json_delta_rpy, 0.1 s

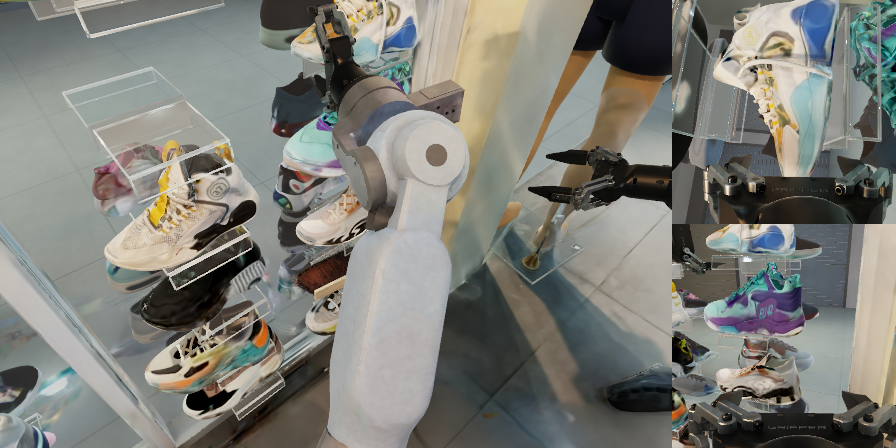R 418 -324 748, 92 28 -28, 29 -96 -1, 103. L 685 -83 929, 95 -31 1, -2 -7 -100, 93. Camera 212 261 1159, 55 -45 -71, -63 -78 0

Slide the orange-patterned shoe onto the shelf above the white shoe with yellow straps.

{"left": {"position": {"x": -0.1, "y": -0.4, "z": -0.1}, "grip": 0.88}}
